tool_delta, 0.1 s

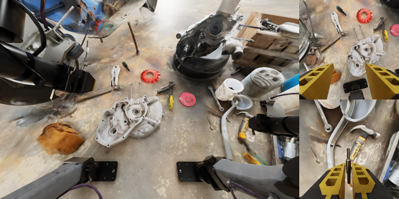R 458 439 122, 8 96 28, 97 -1 -25, 10. L -225 238 206, 12 89 45, 97 0 -26, 67. Camera 531, -1 86 51, 100 1 0

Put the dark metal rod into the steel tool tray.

R493573476503507502490 L500500500500500500501
